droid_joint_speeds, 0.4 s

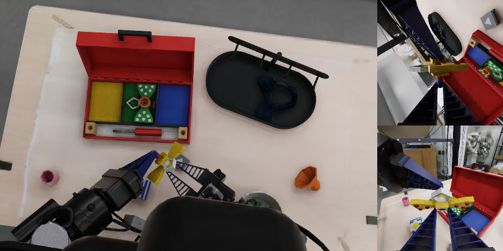R joints 11 -26 42 -96 -137 25 132, 230 60 190, 50 86 -9, 86 -50 0, 22. L joints 40 22 -15 -124 89 24 -63, 246 104 216, 71 -58 -40, 3 59 -81, 11. Camera 137 10 1222, 18 2 -98, 14 -99 0

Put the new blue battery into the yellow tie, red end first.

[0.00, 0.00, 0.00, 0.00, 0.00, 0.00, 0.00, 1.00, 0.01, -0.03, -0.03, 0.02, 0.01, -0.01, 0.06, 1.00]
